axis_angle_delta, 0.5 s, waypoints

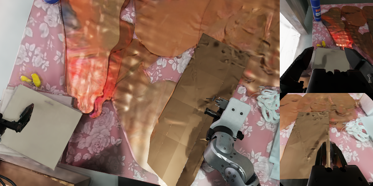R 287 -227 36, 71 -33 -62, -46 -89 -5, 9. L 286 286 157, 74 -28 -61, -34 -94 1, 82. Camera 162 4 840, 20 0 -98, -1 -100 0

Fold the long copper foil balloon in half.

right position: 0.4 1.0 2.4; rotation: 0.91 -0.41 0.07 4.9; gripper: 0.0
left position: 0.0 0.0 0.0
